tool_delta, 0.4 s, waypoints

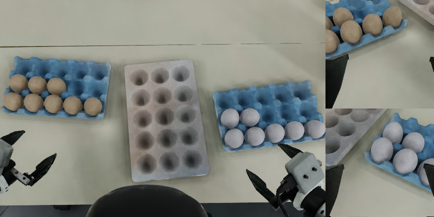R 206 624 122, -52 47 71, 81 0 59, 81. L -255 624 151, 49 47 73, 83 -1 -55, 81. Camera 725, 0 94 35, 100 0 0

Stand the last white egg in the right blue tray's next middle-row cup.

R497500499500499500501 L500500500500500500501
